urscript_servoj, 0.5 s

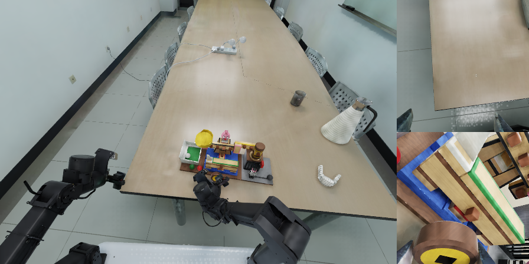R joints 46 92 33 17 52 -18, 332 -161 62, 87 -22 -43, 19 -67 71, 52. L joints -9 54 56 -48 2 4, 269 251 203, 66 -15 -73, -24 -97 -2, 67. Camera -64 -69 820, 67 0 -74, 2 -100 2
servoj([0.7967, 1.5973, 0.5686, 0.3051, 0.9036, -0.3119]) # right
rq_move(105) # right
servoj([-0.1616, 0.9413, 0.9854, -0.8410, 0.0376, 0.0750]) # left
rq_move(58) # left

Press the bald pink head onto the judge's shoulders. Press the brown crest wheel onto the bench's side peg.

servoj([0.8152, 1.6980, 0.4162, 0.7669, 1.0003, -0.1118]) # right
rq_move(226) # right
rq_move(55) # left
